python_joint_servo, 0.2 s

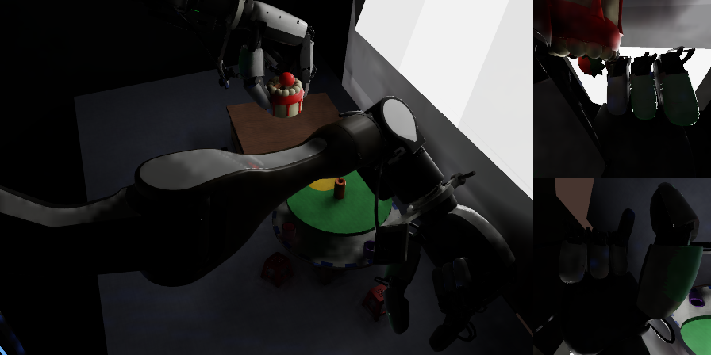R joints -9 -92 111 -49 -80 -45, 499 -327 146, -55 -31 -78, -76 57 31, 28, tips 30 101 70, 32 47 74, 19 75 5, 35 73 -7, 50 72 -24. L joints -2 -60 51 61 49 -25, 485 92 220, 17 -78 -61, 98 21 0, 48, tips 38 -114 67, 38 -41 71, 19 -76 8, 34 -74 -5, 46 -74 -24. Camera 222 -608 667, 25 73 -64, 95 -32 0
right.servo_j([-0.150, -1.605, 1.941, -0.855, -1.396, -0.792])
right.gripper.move(0.028)
right.move_thumb(0.030, 0.101, 0.070)
right.move_index(0.032, 0.047, 0.074)
right.move_middle(0.019, 0.075, 0.005)
right.move_ring(0.035, 0.073, -0.007)
right.move_little(0.050, 0.072, -0.024)
left.servo_j([-0.034, -1.041, 0.894, 1.064, 0.859, -0.434])
left.gripper.move(0.048)
left.move_thumb(0.038, -0.114, 0.067)
left.move_index(0.038, -0.041, 0.071)
left.move_middle(0.019, -0.076, 0.008)
left.move_ring(0.034, -0.074, -0.005)
left.move_little(0.046, -0.074, -0.024)

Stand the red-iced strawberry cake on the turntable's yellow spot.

right.servo_j([-0.151, -1.609, 1.943, -0.856, -1.395, -0.788])
right.gripper.move(0.034)
right.move_thumb(0.030, 0.100, 0.069)
right.move_index(0.032, 0.048, 0.074)
left.servo_j([0.053, -1.281, 1.064, 1.115, 0.777, -0.481])
left.gripper.move(0.038)
left.move_thumb(0.038, -0.115, 0.067)
